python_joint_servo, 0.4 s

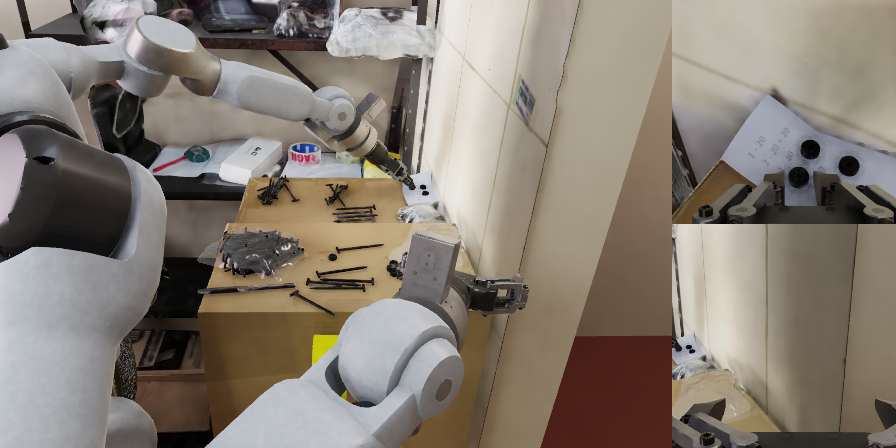R joints -104 58 70 133 43 -32 -22, 425 -334 198, 93 28 -24, 28 -96 -1, 102. L joints -17 -79 93 -32 -120 23 -3, 859 88 21, 69 -21 -69, -29 -96 1, 21. Camera -141 -630 595, 63 60 -49, 69 -72 1
right.servo_j([-1.817, 1.006, 1.219, 2.329, 0.746, -0.563, -0.391])
right.gripper.move(0.102)
left.servo_j([-0.302, -1.380, 1.631, -0.564, -2.089, 0.405, -0.047])
left.gripper.move(0.021)

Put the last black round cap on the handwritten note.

left.servo_j([-0.412, -1.280, 1.625, -0.768, -2.099, 0.421, -0.112])
